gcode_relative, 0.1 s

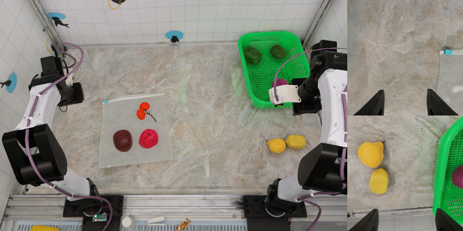R 267 -356 223, 16 2 -99, 99 5 16, 50. L 365 396 143, 44 11 -89, 23 -97 0, 34. Camera -177 -10 947, 50 4 -87, 1 -100 -4

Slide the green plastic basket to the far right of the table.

T1 G91 G1 X0.0 Y0.0 Z0.0 A0.0 B0.0 C0.0 S49.7
T2 G91 G1 X0.0 Y0.0 Z0.0 A0.0 B0.0 C0.0 S33.7
